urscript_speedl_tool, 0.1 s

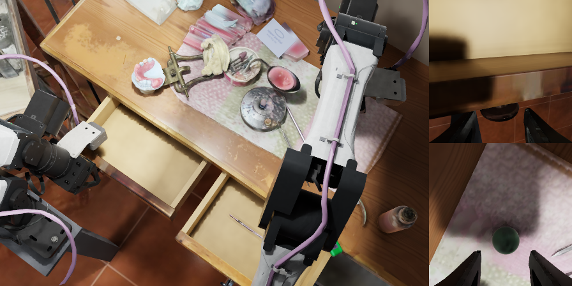R 240 820 323, 28 96 -2, -7 0 -100, 38. L -255 937 213, 34 94 -4, 78 -31 -54, 39. Camera 887, 0 96 29, 100 0 0

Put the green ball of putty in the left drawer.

speedl(in_tool([0.001, -0.002, -0.005, 0.00, 0.00, 0.00]), a=5) # right
rq_move(148) # right
speedl(in_tool([0.000, 0.000, 0.000, 0.00, 0.00, 0.00]), a=5) # left
rq_move(147) # left
